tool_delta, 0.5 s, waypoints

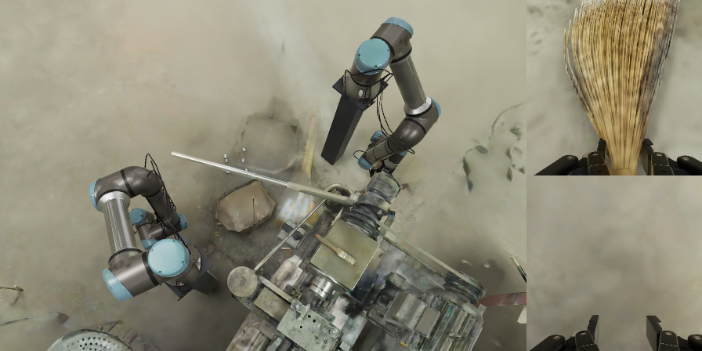R -503 2242 456, 22 97 6, 6 -7 100, 52. L 629 2355 715, -27 89 -38, -82 0 57, 39. Camera 2389, 0 95 31, 100 0 0

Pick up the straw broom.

R500500500500500499501 L520447367478499481461
